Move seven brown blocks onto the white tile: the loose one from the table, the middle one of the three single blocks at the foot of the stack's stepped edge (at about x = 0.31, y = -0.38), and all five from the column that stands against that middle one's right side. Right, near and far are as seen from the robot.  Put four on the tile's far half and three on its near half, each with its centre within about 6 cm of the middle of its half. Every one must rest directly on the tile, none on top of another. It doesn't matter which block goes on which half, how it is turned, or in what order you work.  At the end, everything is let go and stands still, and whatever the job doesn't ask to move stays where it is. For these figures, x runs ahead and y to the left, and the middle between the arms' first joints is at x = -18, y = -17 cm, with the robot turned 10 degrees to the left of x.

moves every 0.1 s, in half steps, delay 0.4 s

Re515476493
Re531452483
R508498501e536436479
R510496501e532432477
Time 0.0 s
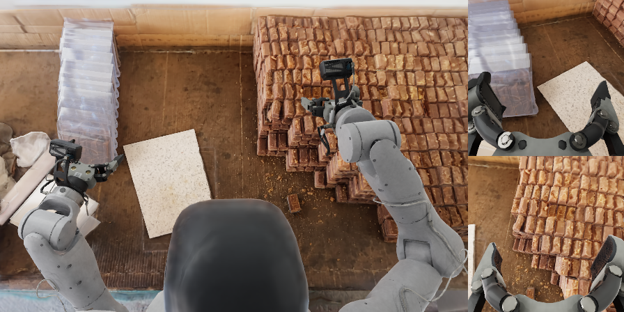C567 R557697376489559580599499515121e609705279 L410721352525526593597500474121e423750235

R512494501e528430478
R512494501e522430478
R516488503e522422474
R518482505504506502500e520416470
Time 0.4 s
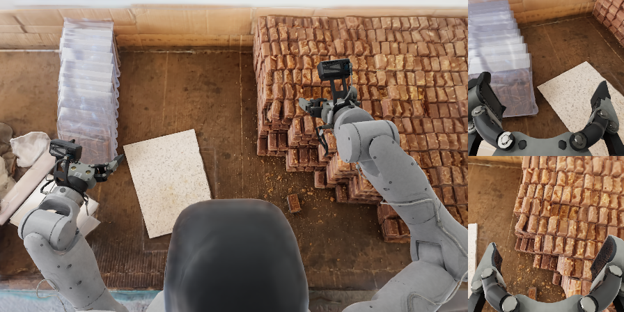C567 R555697376487560579599500516121e613695277 L410721352525526593597500474121e423750235

R520482502504506504500e515410467
R518486503502506504500e511404465
R516496501500504504500e507390461
R518496501500506504500e502374456
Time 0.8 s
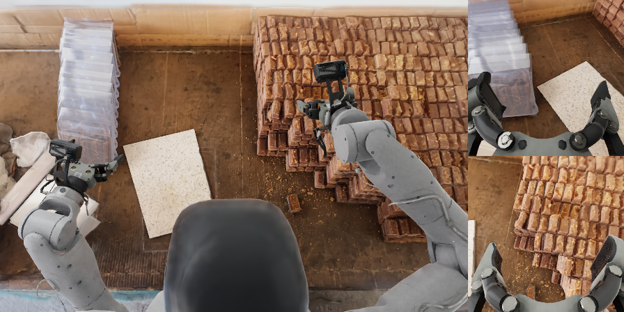C567 R554699375487561578598498518121e616685274 L410721352525526593597500474121e423750235

R522496502500508504500e496364452
R526496502500508504500e496376454
R534496503500510506500e498390454
R540494503502512506500e500402456
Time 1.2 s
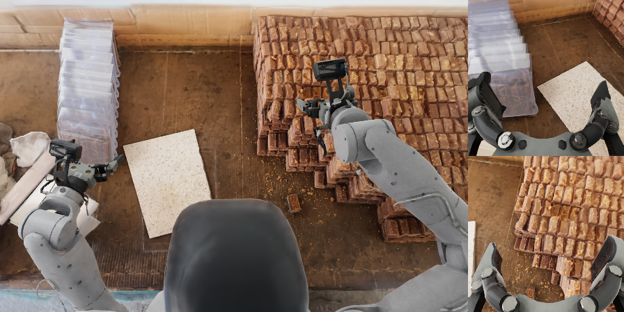C567 R553697376487560579598497519121e617677273 L410721352525526593597500474121e423750235

R544494502502514506500e501416458
R548494504502514506500e503428460
R548492502500514506500
R546492502500514506500
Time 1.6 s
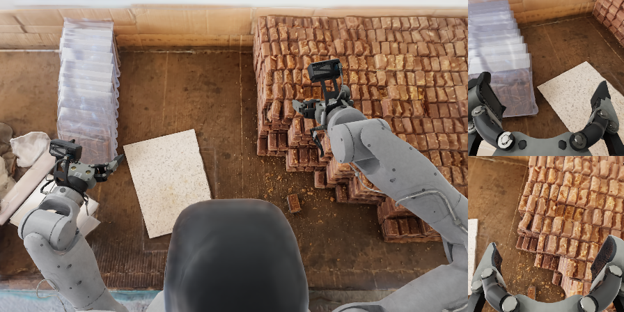C567 R551697375485560578598496521121e616671272 L410721352525526593597500474121e423750235

R540496503501512508500e504462472
R536500503501512508500e504462472
R536494503503512508500
R536494503501512508500
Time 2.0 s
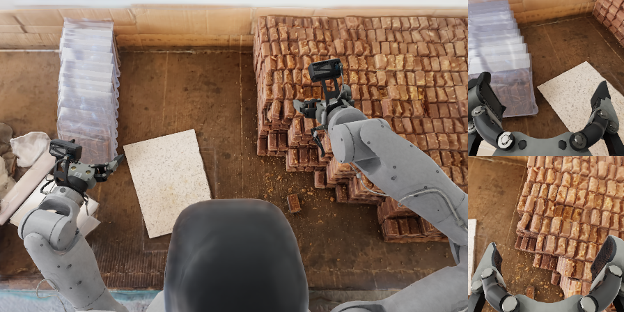C567 R552697376487560579598495520121e616666270 L410721352525526593597500474121e423750235

R534496501501512508500
R528500502500508504500
R520504500
R512506499
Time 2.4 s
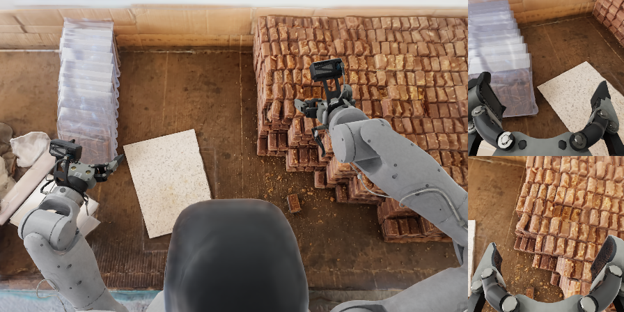C567 R553697376487560579598496519121e616663269 L410721352525526593597500474121e423750235

R506504500
R504504500
R504502500
hold
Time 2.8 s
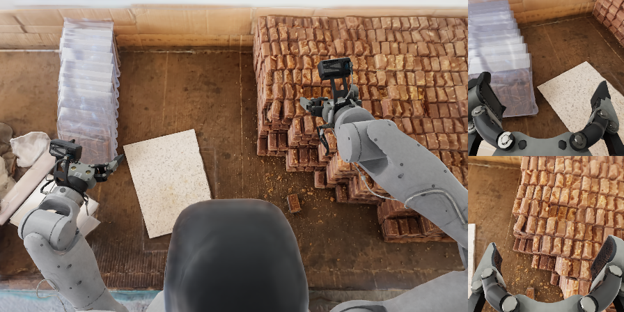C567 R556696376488559580599498516121e617662267 L410721352525526593597500474121e423750235

hold
hold
hold
hold
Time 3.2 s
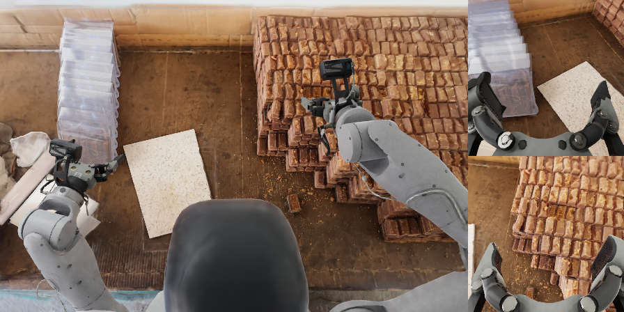C567 R557696376489559580599499515121e617662267 L410721352525526593597500474121e423750235

R497518482494500500460
R493536464490500499460
R492550450486500497460
R490552447484500497466
R490552447484500497477
R490552447484500497489
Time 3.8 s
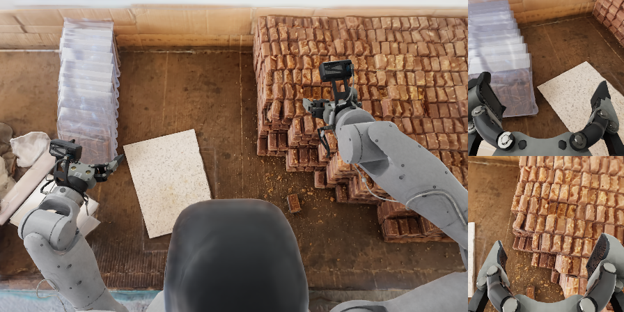C567 R556699374488561578599499515100e617662266 L410721352525526593597500474121e423750235

R492554446484500497500
R492554445484500497500
R493536464488500499500
R493536464488500499500
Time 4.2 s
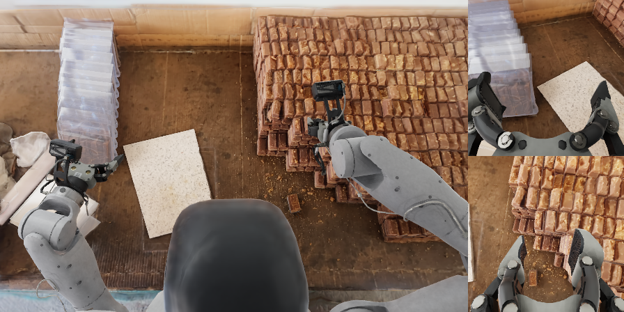C567 R554709364490570571599499515057e618663265 L410721352525526593597500474121e423750235

R492546454486500497500
R489558443482500497500
R493538462488500499500
R493538464490500499500e498492498
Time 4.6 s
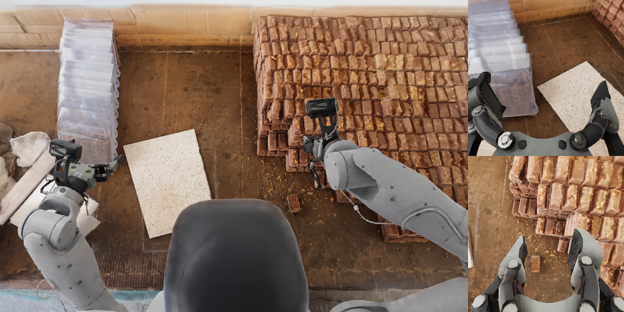C567 R553718354491576564599499515056e619665264 L410721352525526593597500474121e423750235

R494546454486500497500e498492500
R492552445484498495500
R493532466490498499500
R493538462488500499500
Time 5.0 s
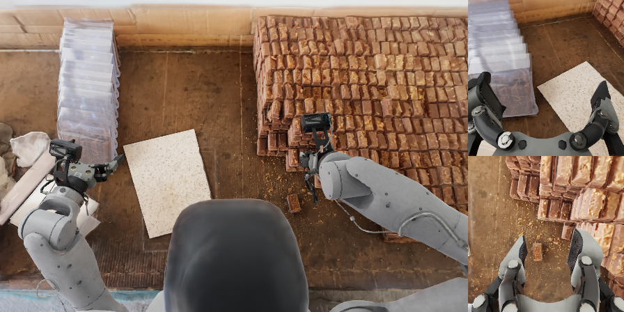C567 R551727346492582556599500515056e619665263 L410721352525526593597500474121e423750235

R492548454486500497500
R489558443484500497500
R493538462490500497500e493490507
R493536462488498497500e491486509
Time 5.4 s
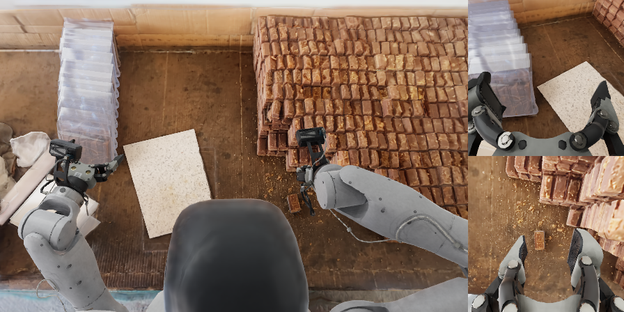C567 R550734338493587550599500515056e619665264 L410721352525526593597500474121e423750235

R492542456488498497500
R490548451486498497500
R495538462488500497500
R496534478492500499500
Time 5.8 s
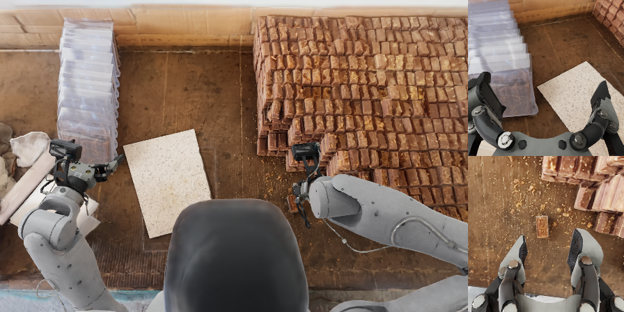C567 R549743329494591540599499515056e619666265 L410721352525526593597500474121e423750235

R495536486e487490517
R495536486494500498500e484484519
R499526492496498496500
R500520496
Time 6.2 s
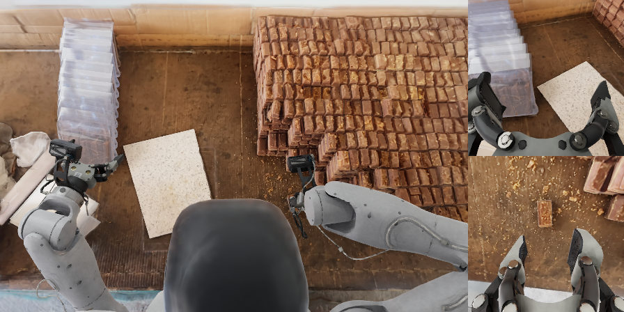C567 R547751322495594534599500515056e617665268 L410721352525526593597500474121e423750235

R500520494498500500500
R500518494496500500500e487486513
R498516496e483480515
R502514500
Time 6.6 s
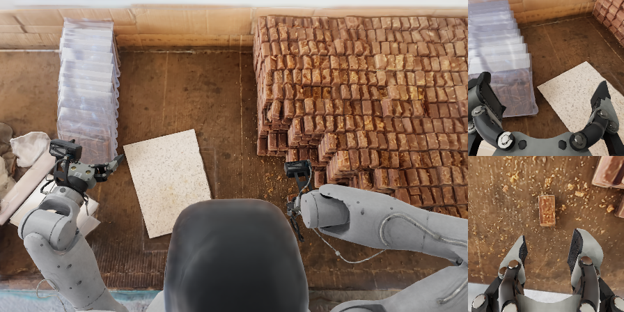C567 R547756320496595531599500515056e615664271 L410721352525526593597500474121e423750235

R500512498500498498500
R500510496
R500504500e491490507
Re493490507
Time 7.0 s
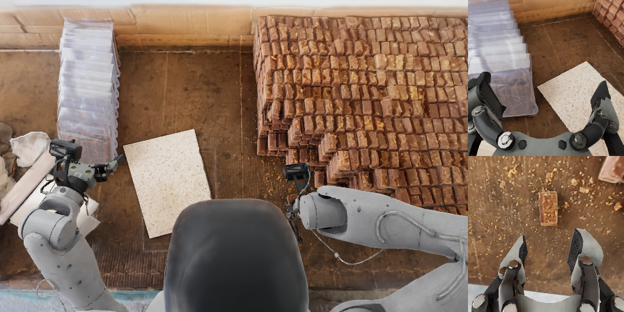C567 R546759320495595530599500515056e614663272 L410721352525526593597500474121e423750235

hold
hold
hold
hold
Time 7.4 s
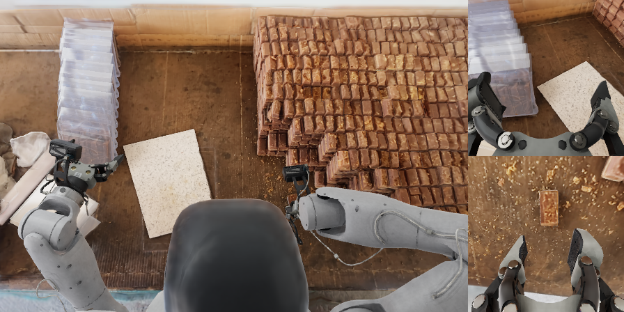C567 R546761319495596529599500516056e613662273 L410721352525526593597500474121e423750235

hold
R500516506
R499532512
R499548512
R497552514498498498500e471502538
R497544512e469494535
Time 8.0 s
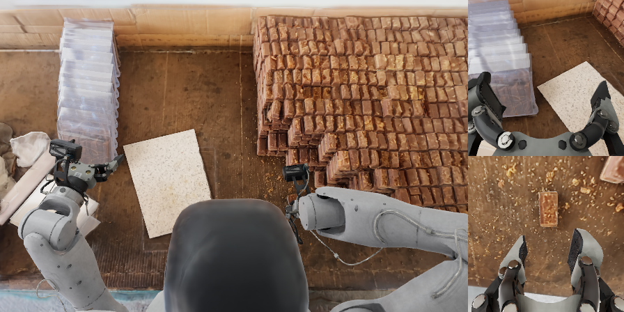C567 R546761320496595530599500516056e612662275 L410721352525526593597500474121e423750235

R501532508
R500526504
R498524504
R498514502500500500462e487494511
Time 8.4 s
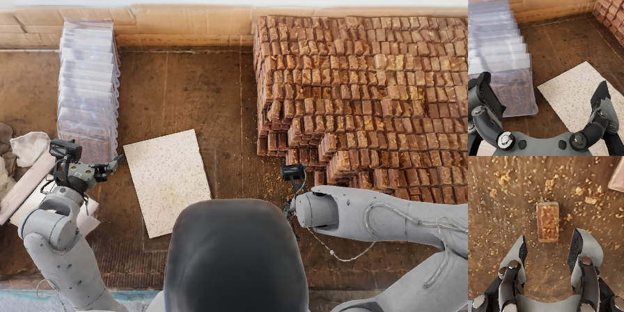C567 R546770323496596529599499516056e609664279 L410721352525526593597500474121e423750235

R498506500500498500462e489490507
R500500500500498500474
R500498500500500500487
R500498500500500500487
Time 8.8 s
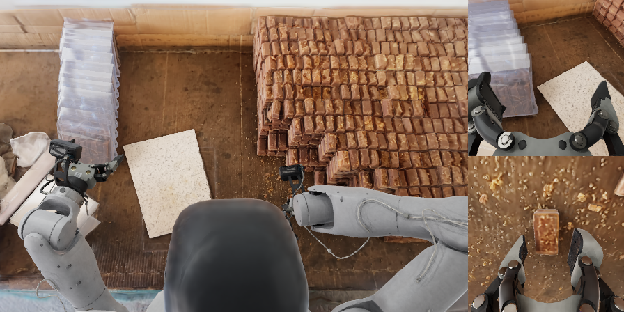C567 R546774324496596529599499516045e606664283 L410721352525526593597500474121e423750235

R500498500500500500487
R500488500
R498476500
R492464501
R484456501e485460493
R486470501e486468497
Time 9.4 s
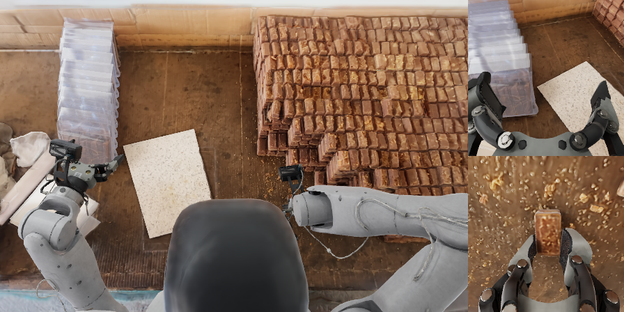C567 R546774324496596529599499517032e605662283 L410721352525526593597500474121e423750235

R494486504
hold
hold
hold
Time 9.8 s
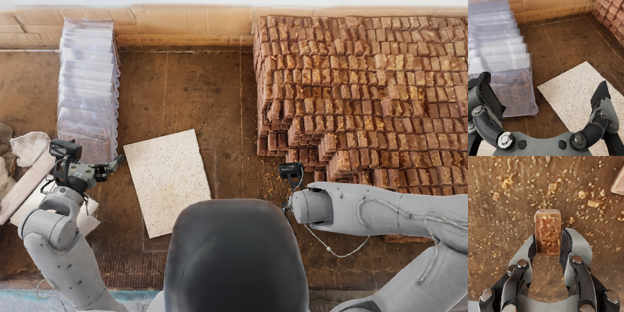C567 R544767324496596529599499517032e604659282 L410721352525526593597500474121e423750235

hold
R476494500500494500490
R454488502500490500490
R434482503500486500490
R430482506500484500490e442472531
R428480506502484500490e436468529
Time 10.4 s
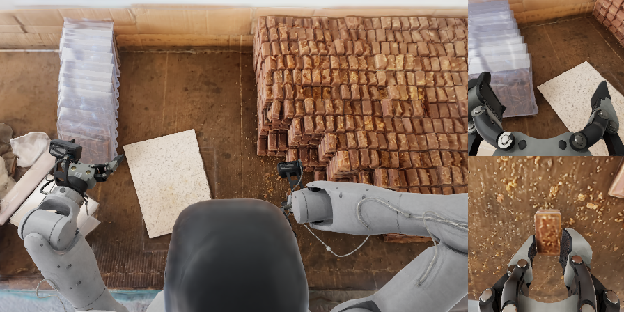C567 R543767324496596529599499517032e603657282 L410721352525526593597500474121e423750235

R431480510504484500490
R427480510502482500490
R424484506500482500490
R452490504500490500490
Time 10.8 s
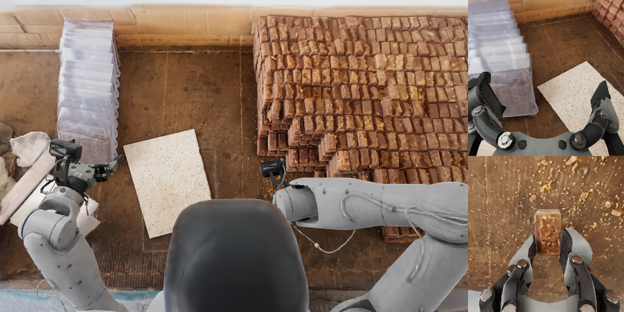C567 R531764324493596527597500526032e595654287 L410721352525526593597500474121e423750235

R452494502500490500490e451480510
R438492503500486500490e437480513
R425488510504480500490
R452492506502488500490
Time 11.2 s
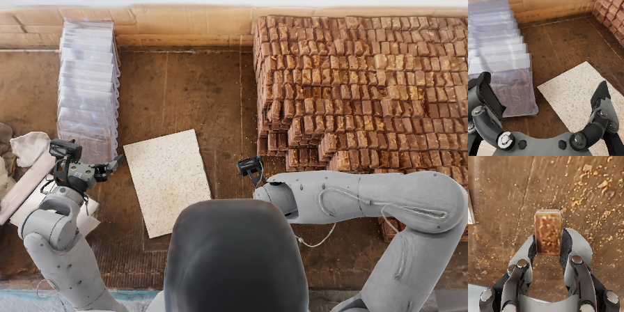C567 R518760326490596528593499536032e584650292 L410721352525526593597500474121e423750235

R452496504500488500490
R438496503500484500490
R420494506500480500490
R450498502500488500490
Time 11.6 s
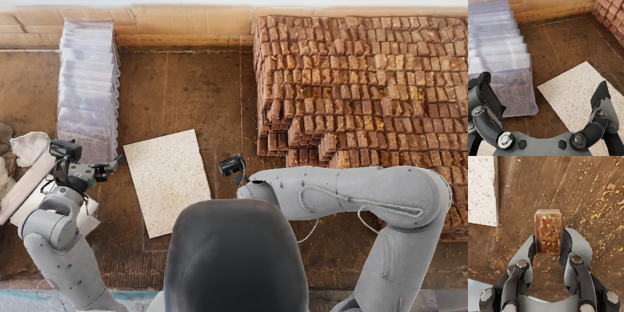C567 R506758326487596527589499546032e573648295 L410721352525526593597500474121e423750235

R450500504502486500490
R438504505500482500490
R420502504500478502490
R450502502500488502490
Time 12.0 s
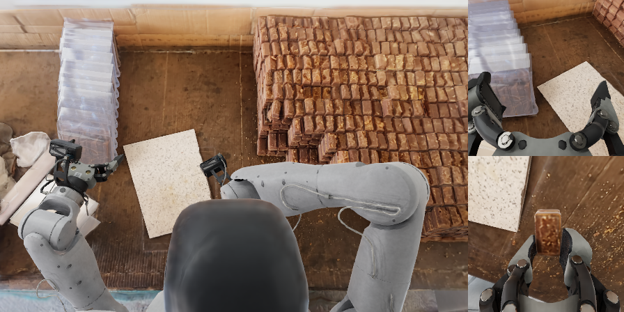C567 R495757327485596525584499554032e565648296 L410721352525526593597500474121e423750235

R452502502500488500490
R438504503500482500490
R420504504502478500490
R450504502500488500490
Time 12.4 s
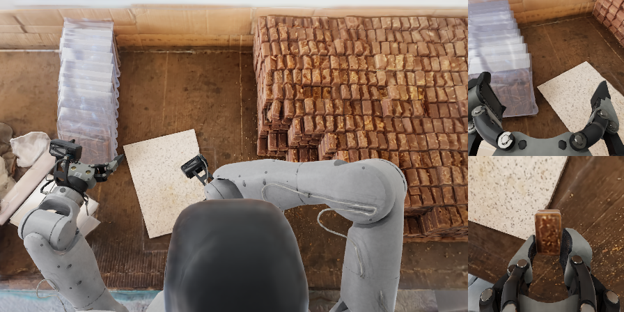C567 R484758327482596523577499563032e556649298 L410721352525526593597500474121e423750235

R458518503500490500490
R458528505500490500490
R456532504500490500490
R472522502500494500490
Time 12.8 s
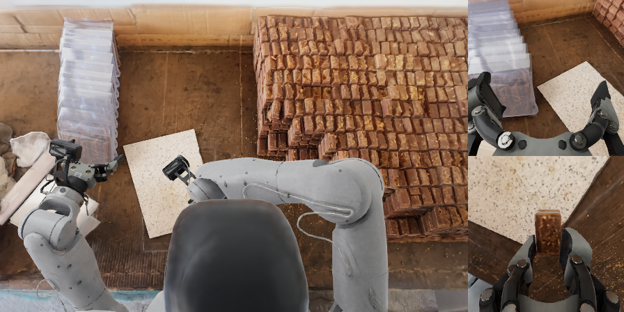C567 R472758328480596521569499572032e546652298 L410721352525526593597500474121e423750235

R484524503e495532512
R492526503e501536514
R492526501498500502490
R492518503
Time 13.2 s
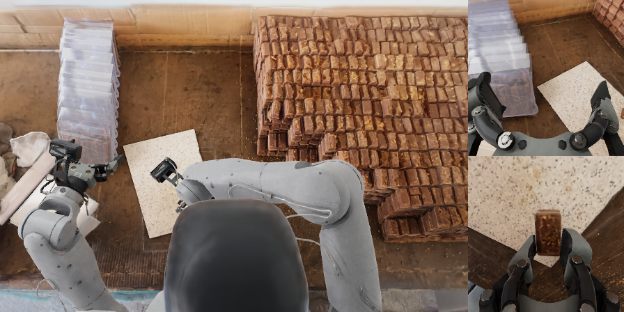C567 R464763329478596520565499576031e541657299 L410721352525526593597500474121e423750235

R492516505
R494516502
R496516502
R494516502500498500490e505528510
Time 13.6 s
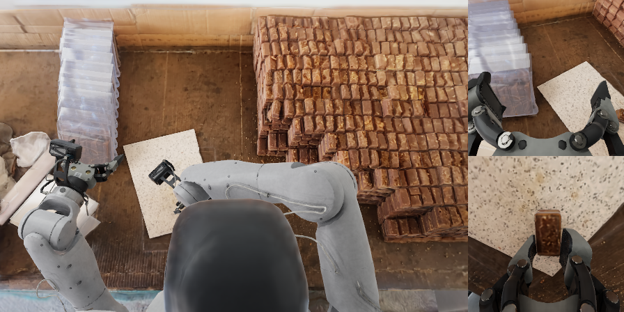C567 R463767329478596519564499576031e540662301 L410721352525526593597500474121e423750235

R494512502e507526509
R496506498
hold
hold
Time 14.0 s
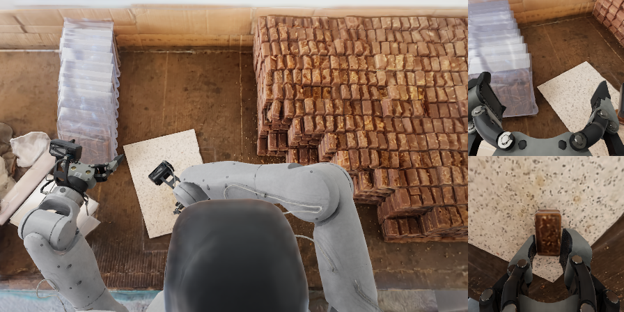C567 R462770330478596520563498577031e539664302 L410721352525526593597500474121e423750235

hold
R500500502500500500516
R500500502500500500516
R500500502500500500513
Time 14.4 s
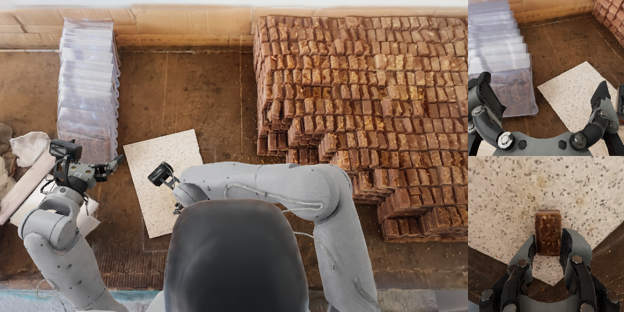C567 R462771329478596519563499577031e540666302 L410721352525526593597500474121e423750235

hold
hold
hold
hold
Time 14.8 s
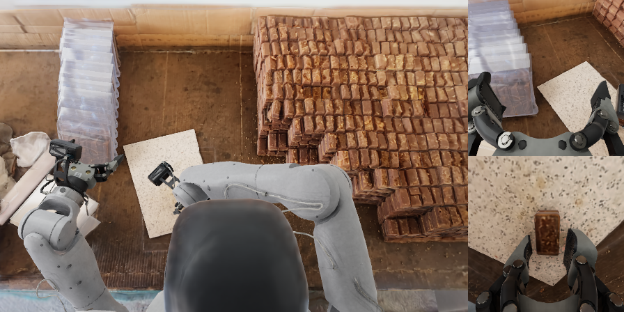C567 R462771330478596519564499577046e540666302 L410721352525526593597500474121e423750235

R502476498
R506450496
R530432498506510504514
R556430501512518505514
R572456502514522505509
R575482506517524507500
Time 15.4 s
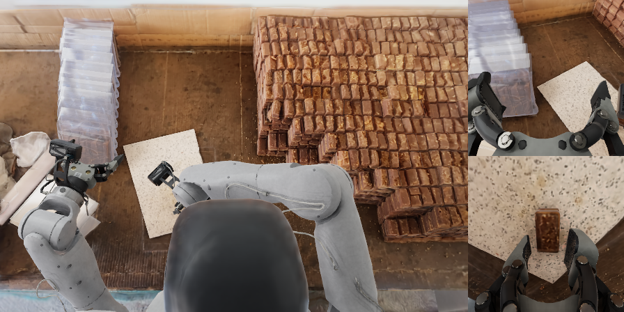C567 R462767329478596519563499577046e543664302 L410721352525526593597500474121e423750235

R562500501512520505500
R564502501510520503500
R572502502512522505500
R566502501510520505500
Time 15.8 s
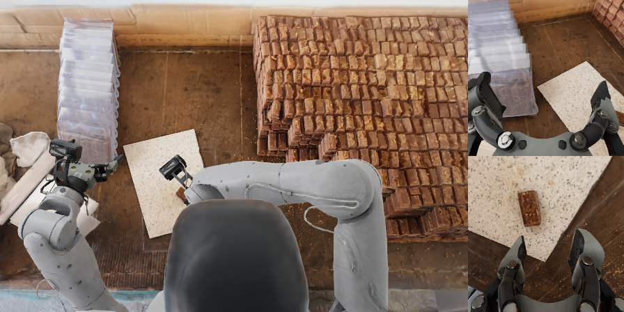C567 R475758330478592532574494567059e554657301 L410721352525526593597500474121e423750235

R566506499510520505500e546500494
R570506500512522505500e544500492
R572504500512520501500
R572504500512520503500
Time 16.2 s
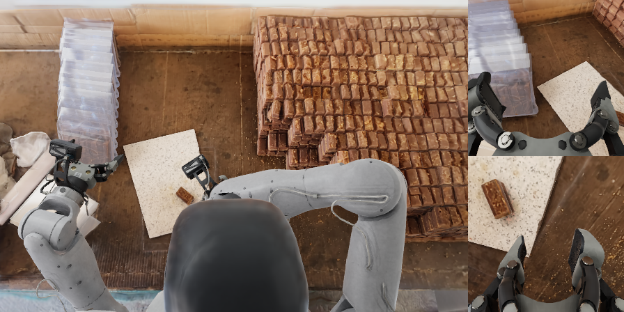C567 R487757332480588544583492554059e565658301 L410721352525526593597500474121e423750235

R574508496510522505500
R578510494510522505500e539498487
R578508496512520503500e533494485
R578506498512520503500
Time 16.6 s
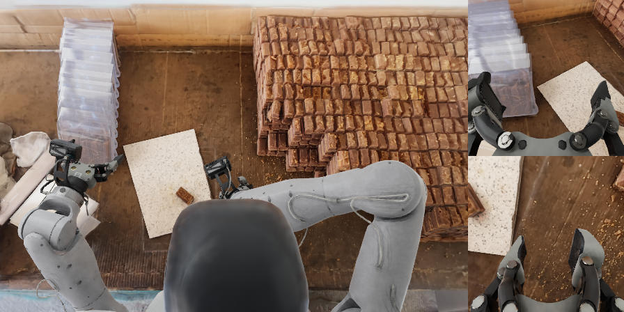C567 R500757333485582555591490541059e575660300 L410721352525526593597500474121e423750235

R578506498510520503500
R554508494504514502500e521496488
R554510494506514502500e513490491
R564504499512516503500
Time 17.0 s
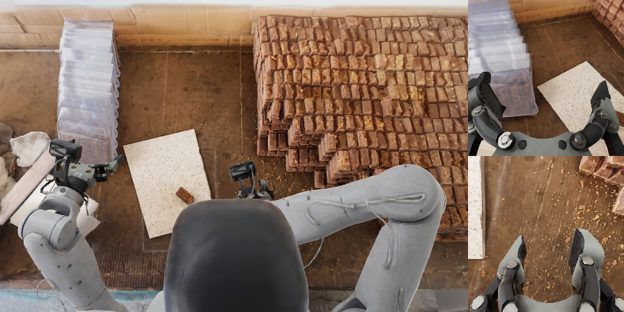C567 R513759333489577563596490527059e582662298 L410721352525526593597500474121e423750235

R580510494510518503500
R554510492504514502500e509488489
R554510492506514502500e500480494
R562502499512512501500
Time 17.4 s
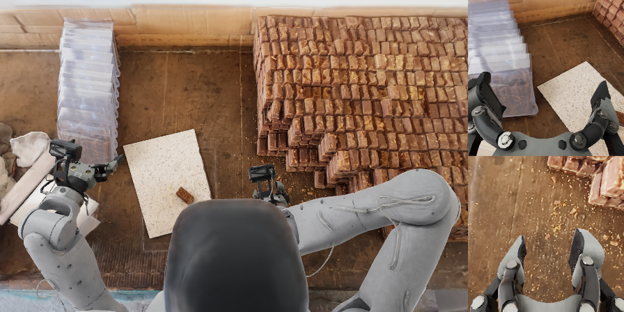C567 R527759333496571570599492514059e589663295 L410721352525526593597500474121e423750235

R580510492510518501500
R554506496506514502500e504488494
R554510492504512504500e498484496
R564502499510512501500
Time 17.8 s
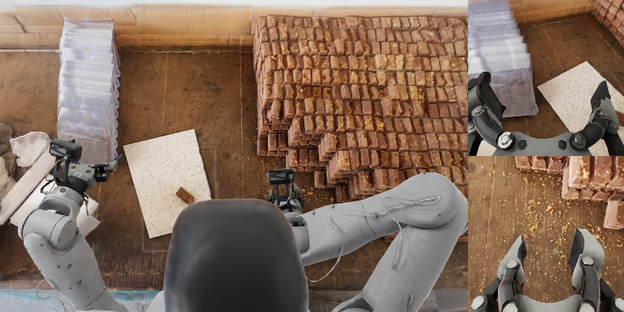C567 R539761332502567575600494504059e592663293 L410721352525526593597500474121e423750235

R576506496510518501500
R554506496508514501500
R538516499504508502500
R533520505e506506498
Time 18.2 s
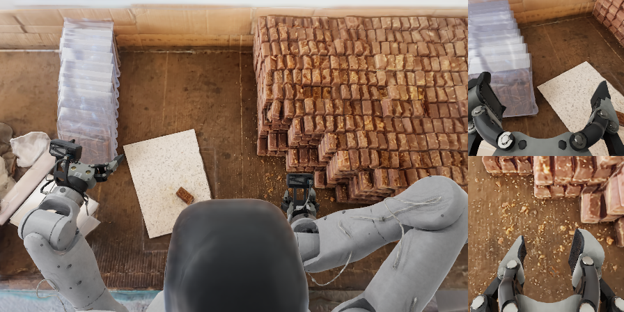C567 R551762332508562578600496493059e596663291 L410721352525526593597500474121e423750235

R535520507500504500500e504506498
R529514508502504500500
R523510508
R518512503502504498500
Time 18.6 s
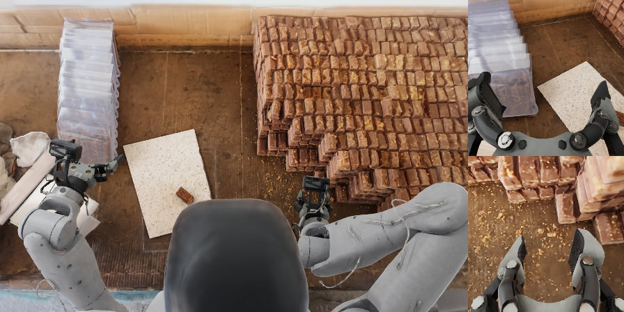C567 R559764332511559580599499487059e600665289 L410721352525526593597500474121e423750235

R516510503
R514510503
R514508505500502500500
R514508503e513510491
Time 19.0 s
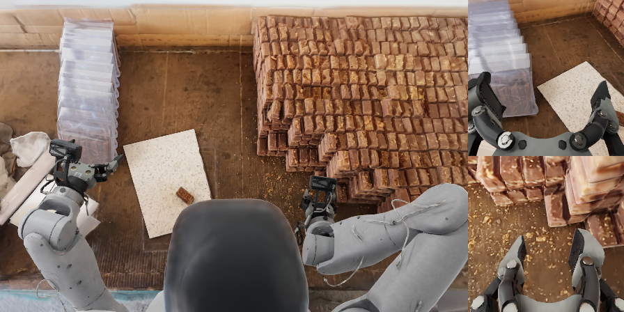C567 R564767334513558581599499485059e601666288 L410721352525526593597500474121e423750235

R510506501e511510493
R506504500
hold
hold
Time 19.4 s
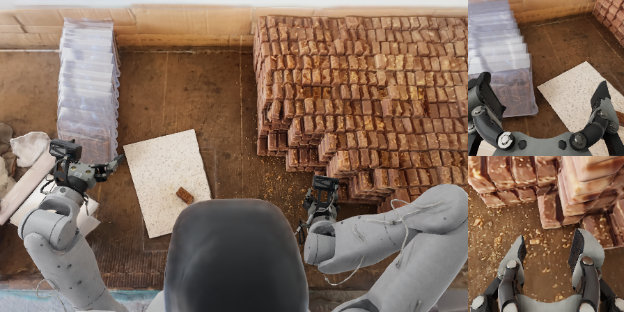C567 R566768334514557581599499484059e601667288 L410721352525526593597500474121e423750235

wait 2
R501510512
R500522522
R498522526
R498516522502500502500
R497506518
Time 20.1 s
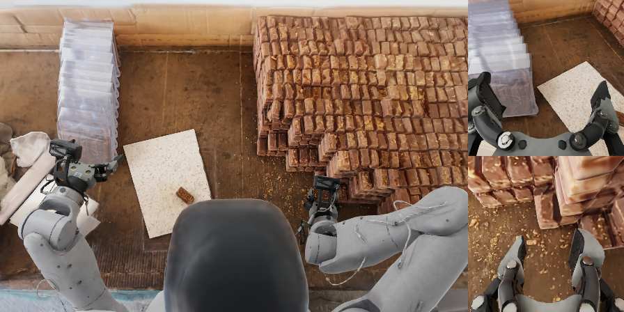C567 R567770335515558580599498483059e602668288 L410721352525526593597500474121e423750235

R499500512
R497496510
R497492512
R493494509
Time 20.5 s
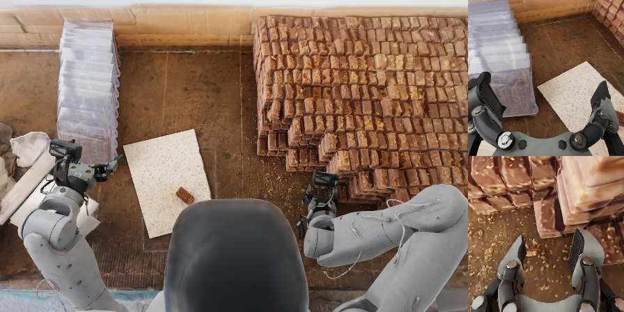C567 R567773340515557581598499483059e601670289 L410721352525526593597500474121e423750235

R489494507
R484494505
R484494505
R482494505
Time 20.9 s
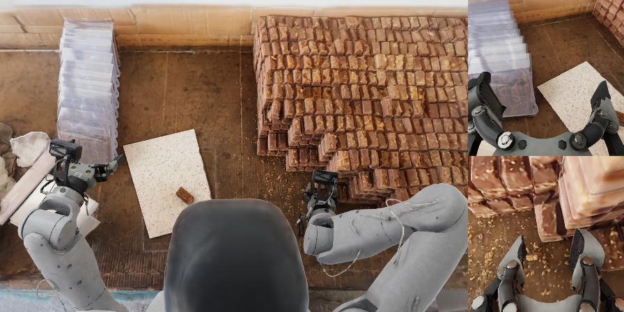C567 R567773341515558580598499482060e600670290 L410721352525526593597500474121e423750235

R481494508
R481494508
R483494507
R485492509
